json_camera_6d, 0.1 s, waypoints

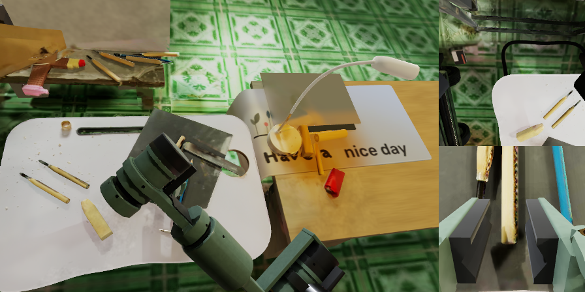R -125 82 711, 0 5 100, 94 34 -2, 23. L -583 81 284, -15 48 86, -14 -87 46, 75. Camera 703, 16 -49 -86
{"right": {"position": [-0.125, 0.082, 0.711], "rotation": [0.338, -0.940, 0.051, 0.941, 0.338, -0.015], "gripper": 0.023}, "left": {"position": [-0.583, 0.081, 0.284], "rotation": [-0.978, 0.055, -0.200, -0.144, -0.875, 0.463], "gripper": 0.075}}

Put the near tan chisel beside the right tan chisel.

{"right": {"position": [-0.126, 0.083, 0.717], "rotation": [0.340, -0.939, 0.056, 0.941, 0.339, -0.020], "gripper": 0.024}, "left": {"position": [-0.583, 0.081, 0.284], "rotation": [-0.978, 0.055, -0.200, -0.144, -0.875, 0.463], "gripper": 0.075}}
